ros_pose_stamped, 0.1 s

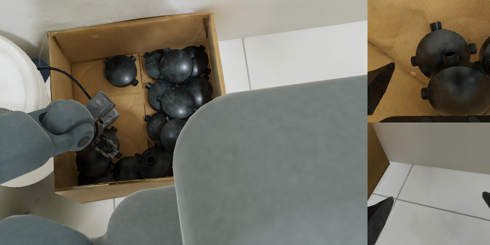R 309 -335 237, 79 21 -57, 26 -97 1, 101. L 315 249 107, 14 -4 -99, -78 -61 -9, 100. Camera 36 73 1245, 24 -3 -97, -14 -99 0
right_pose: {position: {x: 0.3091, y: -0.3350, z: 0.2372}, orientation: {x: -0.878, y: -0.119, z: -0.461, w: 0.059}}
right_gripper: {position: 0.1014}
left_pose: {position: {x: 0.3151, y: 0.2494, z: 0.1073}, orientation: {x: -0.895, y: 0.440, z: -0.073, w: 0.015}}
left_gripper: {position: 0.1003}

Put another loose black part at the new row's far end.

left_pose: {position: {x: 0.2855, y: 0.2672, z: 0.1158}, orientation: {x: -0.850, y: 0.526, z: -0.021, w: 0.016}}
left_gripper: {position: 0.1014}
